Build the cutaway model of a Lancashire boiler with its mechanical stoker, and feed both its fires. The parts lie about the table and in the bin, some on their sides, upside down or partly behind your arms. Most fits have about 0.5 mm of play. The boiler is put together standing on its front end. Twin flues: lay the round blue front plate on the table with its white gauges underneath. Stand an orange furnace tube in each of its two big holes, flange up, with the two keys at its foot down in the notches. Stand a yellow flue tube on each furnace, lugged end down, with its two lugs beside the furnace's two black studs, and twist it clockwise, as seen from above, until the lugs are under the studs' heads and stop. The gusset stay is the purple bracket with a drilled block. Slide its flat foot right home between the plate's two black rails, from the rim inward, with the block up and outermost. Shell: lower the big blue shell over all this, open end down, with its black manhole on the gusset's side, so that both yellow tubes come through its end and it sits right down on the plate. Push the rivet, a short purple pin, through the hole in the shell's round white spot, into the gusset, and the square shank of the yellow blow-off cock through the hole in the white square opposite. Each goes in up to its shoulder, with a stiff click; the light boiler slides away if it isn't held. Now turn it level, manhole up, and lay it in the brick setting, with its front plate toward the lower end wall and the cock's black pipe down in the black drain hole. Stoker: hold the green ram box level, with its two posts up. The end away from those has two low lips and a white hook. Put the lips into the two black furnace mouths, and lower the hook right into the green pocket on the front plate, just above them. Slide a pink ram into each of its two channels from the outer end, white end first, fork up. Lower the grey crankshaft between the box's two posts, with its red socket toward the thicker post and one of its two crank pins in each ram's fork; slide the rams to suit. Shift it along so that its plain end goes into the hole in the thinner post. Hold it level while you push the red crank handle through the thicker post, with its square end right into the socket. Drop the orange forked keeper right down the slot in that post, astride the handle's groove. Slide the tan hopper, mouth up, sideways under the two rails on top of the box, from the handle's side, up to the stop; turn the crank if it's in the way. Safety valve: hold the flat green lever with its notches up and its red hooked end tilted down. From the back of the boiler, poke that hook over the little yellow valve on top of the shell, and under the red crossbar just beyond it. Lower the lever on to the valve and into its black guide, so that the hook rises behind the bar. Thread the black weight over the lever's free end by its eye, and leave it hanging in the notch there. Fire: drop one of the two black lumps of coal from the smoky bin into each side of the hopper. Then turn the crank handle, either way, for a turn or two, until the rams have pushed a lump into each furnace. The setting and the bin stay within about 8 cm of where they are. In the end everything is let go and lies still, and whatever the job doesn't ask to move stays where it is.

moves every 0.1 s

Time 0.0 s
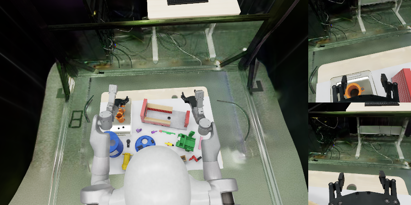C564 R552754383481526595598500519071e570749240 L446755377512557581599498487071e429747251

L505500489497503502500
L510500479493506505500
L518500463488512508500
L523499452485516510500
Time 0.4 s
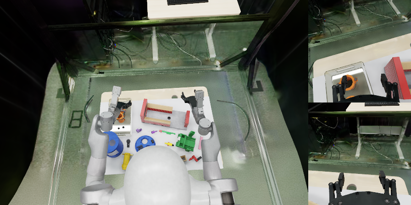C564 R552754383481526595598500519071e570749240 L451755369516564575598500478071e420743252

L520502444481519515500e400425524
L521506436476522519500e407406536
L515509437474522520500e425401542
L507511441474520521500e443400544
